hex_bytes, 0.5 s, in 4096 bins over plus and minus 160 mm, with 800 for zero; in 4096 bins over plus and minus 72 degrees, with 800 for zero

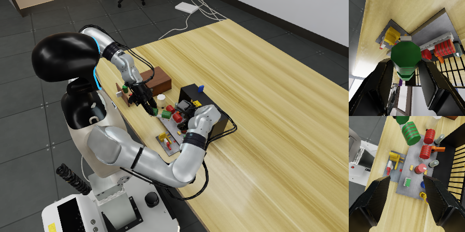R 36 635 510, -40 79 46, 66 -10 75, 47. L -82 675 603, 45 86 -25, 29 13 95, 30. Camera 790, 0 76 65, 100 0 0

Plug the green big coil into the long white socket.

A437CA95D8F560A7BE61279D7268838B1824924FFF
